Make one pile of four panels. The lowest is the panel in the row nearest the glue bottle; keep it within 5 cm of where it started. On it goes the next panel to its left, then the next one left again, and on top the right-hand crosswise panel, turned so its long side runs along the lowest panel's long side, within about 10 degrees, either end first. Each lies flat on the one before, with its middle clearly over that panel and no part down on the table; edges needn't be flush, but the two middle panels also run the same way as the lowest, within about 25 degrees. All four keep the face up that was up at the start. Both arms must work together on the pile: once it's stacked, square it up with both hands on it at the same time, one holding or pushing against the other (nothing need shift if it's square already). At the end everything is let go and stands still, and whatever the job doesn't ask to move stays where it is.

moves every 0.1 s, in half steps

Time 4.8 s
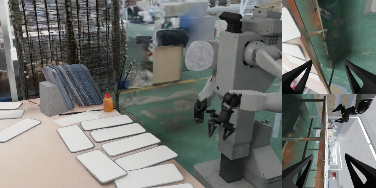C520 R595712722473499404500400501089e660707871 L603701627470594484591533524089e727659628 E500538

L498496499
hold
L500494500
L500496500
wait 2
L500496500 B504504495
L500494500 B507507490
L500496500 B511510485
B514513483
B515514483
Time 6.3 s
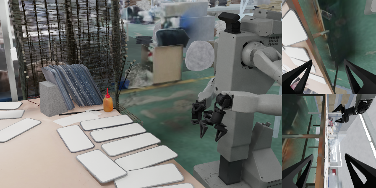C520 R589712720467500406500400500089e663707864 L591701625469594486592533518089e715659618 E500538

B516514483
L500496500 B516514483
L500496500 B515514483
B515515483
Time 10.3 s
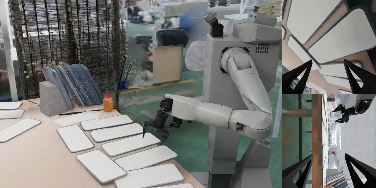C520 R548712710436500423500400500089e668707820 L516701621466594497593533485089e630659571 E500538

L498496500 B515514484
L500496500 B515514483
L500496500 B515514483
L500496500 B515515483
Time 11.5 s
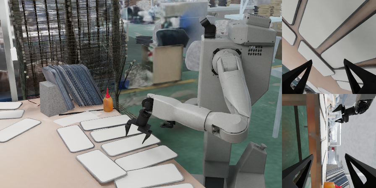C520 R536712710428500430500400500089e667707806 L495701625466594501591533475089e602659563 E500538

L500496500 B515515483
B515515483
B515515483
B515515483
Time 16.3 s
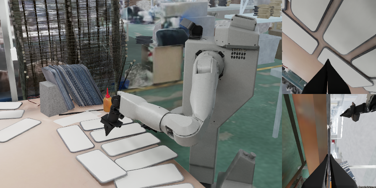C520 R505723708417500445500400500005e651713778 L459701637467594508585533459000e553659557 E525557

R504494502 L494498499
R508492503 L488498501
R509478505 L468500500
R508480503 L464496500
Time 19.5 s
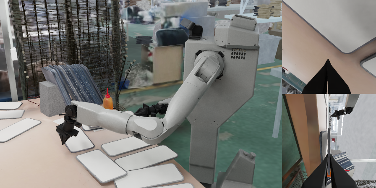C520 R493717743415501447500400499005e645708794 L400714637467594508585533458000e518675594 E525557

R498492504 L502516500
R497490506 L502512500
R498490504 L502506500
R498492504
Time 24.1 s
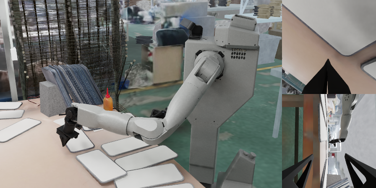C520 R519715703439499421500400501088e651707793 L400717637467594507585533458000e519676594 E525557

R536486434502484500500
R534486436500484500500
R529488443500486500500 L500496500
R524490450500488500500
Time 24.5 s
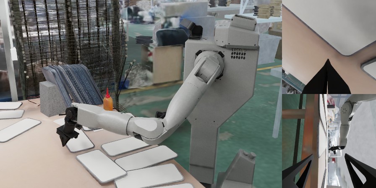C520 R526714691448500415500400500088e650709790 L400717637467594507585533458000e519676594 E525557

R519488462500490500500
R513492475502492500500
R511494479502494500500
R510494481 L500496500
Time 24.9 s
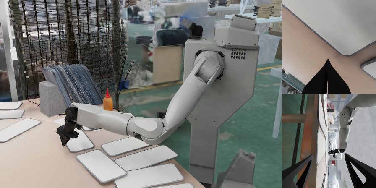C520 R529712685453500412500400500088e648710789 L400717637467594507585533458000e519676594 E525557

R513494479500494500500
R510494481
R508496485
R508496485502496500500
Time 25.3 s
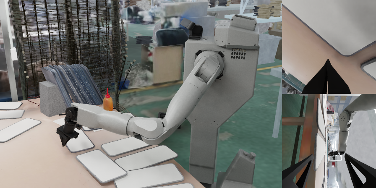C520 R531712682455499411500400501088e648710787 L400717637467594507585533458000e519676594 E525557

R508498487
R505498491
R503496492
R503498494
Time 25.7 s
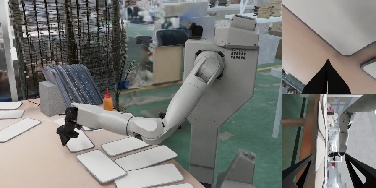C520 R531712680456499410500400500088e648711787 L400717637467594507585533458000e519676594 E525557

R502498496
hold
L498496500
hold
L500496500
R502496498
R502496498
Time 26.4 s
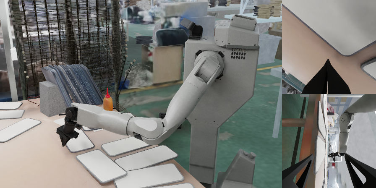C520 R532712680456500410500400500088e648711787 L400717637467594507585533458000e519676594 E525557

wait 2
L500496500
hold
L500496500
R498502500 L500496500
R496506498
R491522495500498500460
R485536490500498500460 L500496500
R477544489500500500460
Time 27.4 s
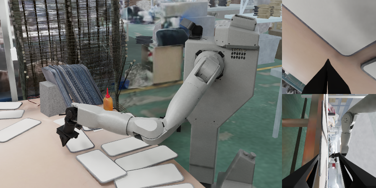C520 R530717679457500410500400500046e646712785 L400717637467594507585533458000e519676594 E525557

R475542487498500500476
R474528485498500500492
R471514487
R473500489
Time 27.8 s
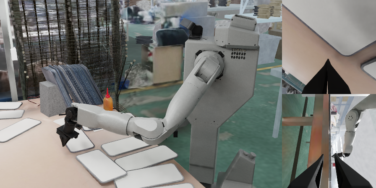C520 R525724676456500410500400500030e642714782 L400717637467594507585533458000e519676594 E525557

R477492489
R487492492
R494496497
R498498500500500500469 L500500500
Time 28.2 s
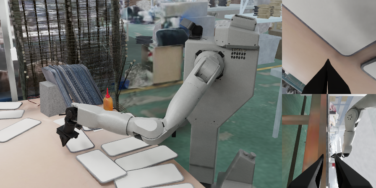C520 R523723675457499410501400501023e640715780 L400717637467594507585533458000e519676594 E525557

R500498500500500500469 L500504502
R504494502500500500483 L502516504
R507492505500500500494 L501528506
R509478505500500500494 L505532507
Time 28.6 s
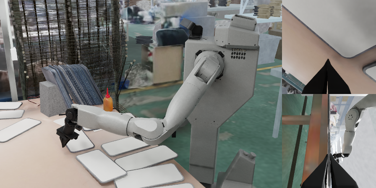C520 R524723675457501410500400499006e640715780 L400719638467594507584533458000e519676595 E525557

R509464507500500500494 L505530505
R505448505 L504520502
R502438504 L500512500
R494446519 L500510500
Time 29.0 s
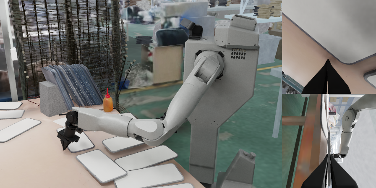C520 R525715675457501410500400499006e641714782 L400723638467594507585533458000e520678595 E525557

R488458535 L500512500
R481482558500504500494 L502512502
R477492572 L502512500
R478496568500504500494 L502510500
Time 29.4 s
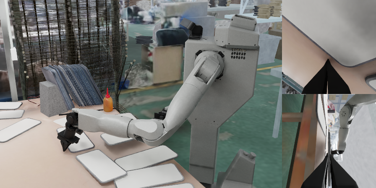C520 R522712686455501411500400499006e641712787 L400725638467594507585533458000e520678596 E525557

R478494568 L502506500
R478494570498504502494 L502508500
R475494574 L502508500
R475496576500504500494 L502508500
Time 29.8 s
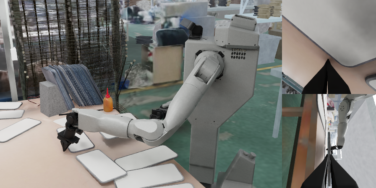C520 R517711699453500412500400500006e641709794 L400725638467594507585533458000e520678596 E525557

R475494576500504500494 L502508500
R475492574 L502508500
R475494574500504500494e488470553 L502508500
R475494576e485468555 L500506500
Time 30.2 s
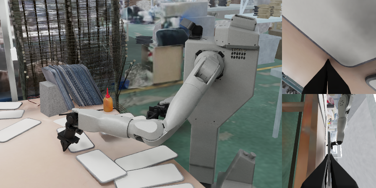C520 R513711712452500412500400500006e640705802 L400725638467594508585533458000e520678596 E525557

R472494579502504502494 L500506500
R473494577500506502494 L502506500
R475494574 L502508498
R477494570500504500494e486466549 L502506498
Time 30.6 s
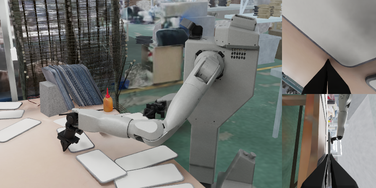C520 R508712726449500414500400500006e638701809 L400725638467594508584533458000e520678596 E525557

R473492573e484462552 L502506498
R473490575502504502494 L502508498
R476492564 L502508498
R485494544498504500494 L502506498
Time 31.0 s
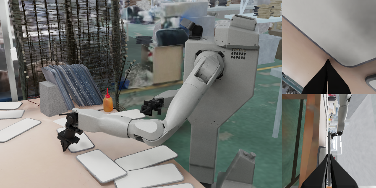C520 R504712738447501415500400498006e636696816 L400725638467594508584533458000e520678596 E525557

R491492523e491476527 L502508498
R494494519e487476527 L502506498
R489496527 L502506498
R486494531 L502508498
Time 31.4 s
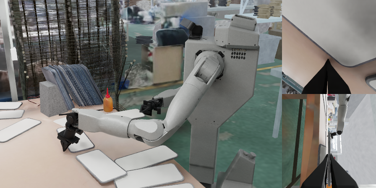C520 R503713742447500415500400500006e634693820 L400725638467594508584533458000e520678596 E525557

R489498523 L502508498
R494498515e492482517 L502508498
R494496515e489478521 L502508498
R492494517 L502508496
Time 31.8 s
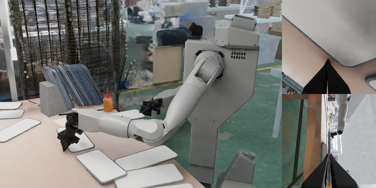C520 R503715743448501415499400500006e633692822 L400725638467594508584533458000e520678596 E525557

R490492517 L502506498
R493496511500504502494 L502506498
R495496507 L502508498
R497494506e497488510 L502506496
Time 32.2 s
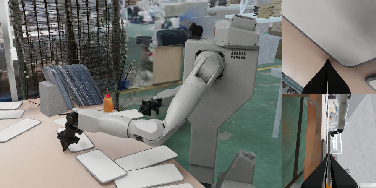C520 R501715746446501416500400499006e632691823 L400725638467594508584533458000e520678596 E525557

R498492504e495488509 L502506498
R498492504 L502508498
R495488505 L502506498
R496488503 L502508498
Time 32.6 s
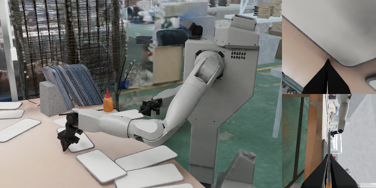C520 R502716746446501416500400499006e632690824 L400725638467594508584533458000e520678596 E525557

R498490502 L502508496
R498492502 L502506498
R498494502 L502508498
R500494502 L502508498
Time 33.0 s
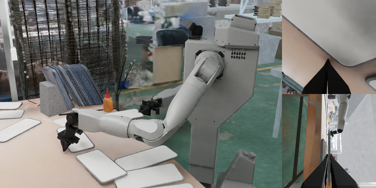C520 R501715746446500416500400500006e632690824 L400725638467594508584533458000e520678596 E525557

L502506498
L502506498
L502508498
L502508498
L502506498
L502506498
L502508496
R498498502 L502508496
R498498504 L502506498
R497506508500500496494 L504506498
R497512508 L504506498
R497520506503500494494 L515504506498500496500
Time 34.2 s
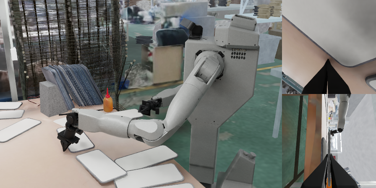C520 R501716747445501416499400500006e632690824 L400725638467594508584533458000e520678596 E525557

R500522500503498492494e488486513 L527502511
R500514498503498494494e488482515 L544502517499500494500
R500508500 L558504517499500490500
R500506504 L565504514499500490500
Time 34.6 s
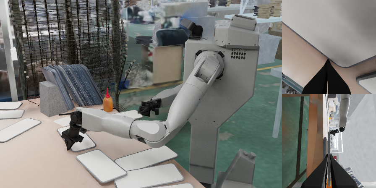C520 R500717747446502416497400500006e630689826 L407724641468595507585532458000e523679593 E525557

R502504502 L565506510497500490500
R502504500 L568508508497502488500
R502506500 L567506510497502488500
R502504500e495486511 L569508514499500488500
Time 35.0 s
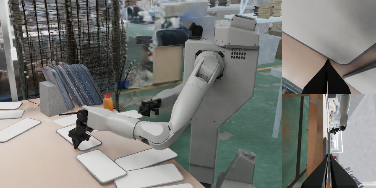C520 R500718747446502416497400500006e630689826 L416724642471596506586528458000e527680589 E525557

R502504500e494484513 L571510517497500488500
L570512521497502488500
L570512523498502486500
L569512526500502486500
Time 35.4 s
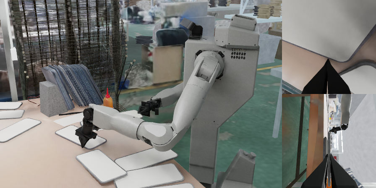C520 R500718748446502416497400499006e629687827 L424723645474596504587526458000e531680586 E525557

L571512529500502486500
L571514533500502486500e510488483
L570514535498502484500e506486485
L561514532500502486500
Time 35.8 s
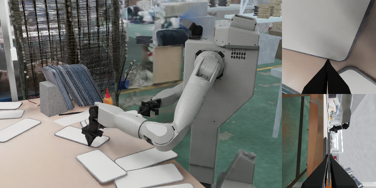C520 R500718748446502416497400499006e629687827 L434723650477597503588522458000e532678583 E525557

Re495486509 L553514529500502486500
Re495486511 L540512519499502488500
R500496502 L533512514499502490500
R498492502 L527490507501502490500e492474485
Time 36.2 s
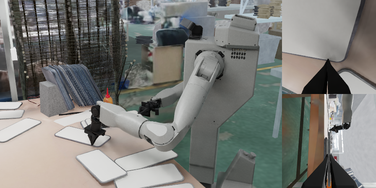C520 R500718748446503416496400499005e628686828 L437723652480598503588520458000e532678582 E525557

R500494500 L524470505501502492500e487462478
R500496500 L505446505501502494500
R500494500 L474422499
R500494500 L469434504
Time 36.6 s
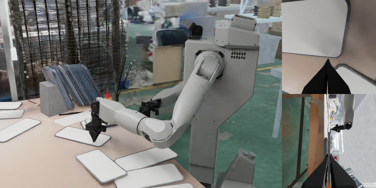C520 R500718748446503416496400499005e628686829 L438716652484599503589516457000e529674581 E525557

R500496498 L456454517503500506500e466476512
R500496498 L445478526503500506500e461484525
R500496498 L444482527501500506500
R500496498e495488507 L432468532503500508500
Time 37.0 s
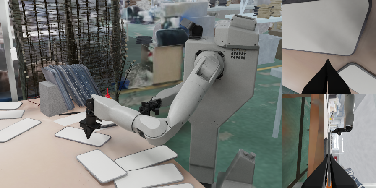C520 R500719747446503416496400499005e628686829 L429714656481598504588519458000e523672586 E525557

R500496500e495488507 L429474536503500510500
R500494502 L427484537503500508500
R500494502 L432486542503502506500e456490549
L429484540503500506500e456486549
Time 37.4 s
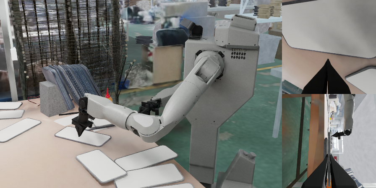C520 R500718747446503416497400499005e627685829 L416715662476597504587524457000e516673595 E525557

L425474537505500511500
L423472535505500511500
L429482538503500508500
L431486540503500506500
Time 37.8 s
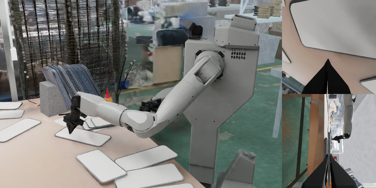C520 R500718747446503416497400499005e627685830 L402713668470595506586530458000e509672606 E525557

L430484542503500506500
L429480540503500508500
L429478538503500508500
L429480540503502508500
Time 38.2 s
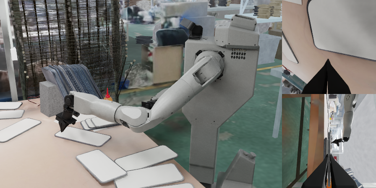C520 R501718747446503416497400499005e627685830 L389713674465593508584535459000e502671618 E525557

L429482540503502508500
L429482540503500508500
L435480538503500506500
L444480533
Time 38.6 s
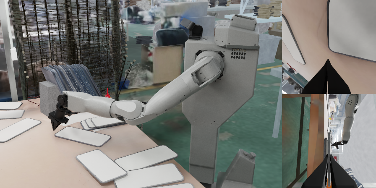C520 R501718747446503416497400499005e627685830 L376714680461592509582539459000e497667630 E525557

L454480529502500504500
Re495488507 L467480520
Re495488507 L478492515
R498498502 L483502508502500502500
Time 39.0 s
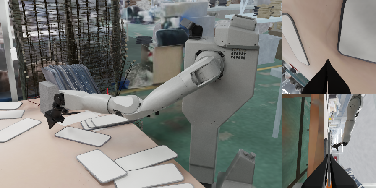C520 R501718747446503416496400499005e627684830 L370714684459591510582541459000e494663638 E525557

R498496502 L487504505
L495502505
L498502504
R498496500 L496500503
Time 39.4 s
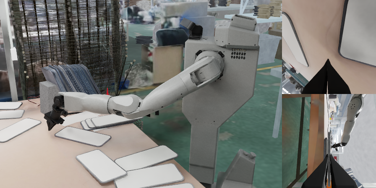C520 R501718747446503416496400499005e627684830 L369717684459590510582542460000e493664641 E525557

L498504502
L498502500
L498496502
L498494502
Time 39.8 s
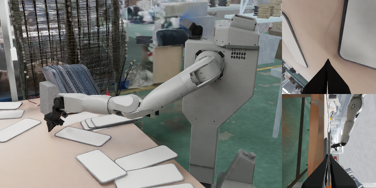C520 R501718747446503416496400499005e627684831 L369718684459590510582542460000e493664641 E525557

L500492502
L500490502
L498488502
L498490500
L498490502
L500490502
L500492500
L500492500
